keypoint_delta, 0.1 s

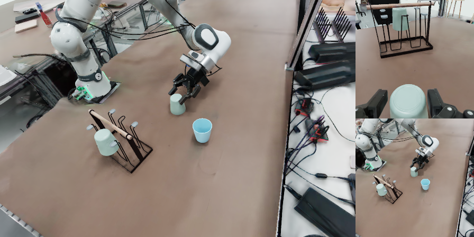R -84 570 638, -72 48 -51, -58 0 81, 63. Camera 648, -9 74 67, 99 12 0

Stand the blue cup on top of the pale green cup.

R505486503502500496497500504
